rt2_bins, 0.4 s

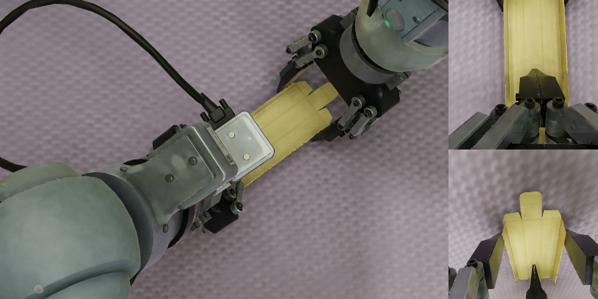R 403 -69 11, -24 34 -91, -82 -58 0, 55. L 361 -12 12, 27 -38 -88, -82 -58 0, 1. Camera 302 3 706, 9 0 -100, 0 -100 0

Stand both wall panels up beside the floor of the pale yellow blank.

0 128 128 133 128 128 129 137 128 128 127 128 128 128 251
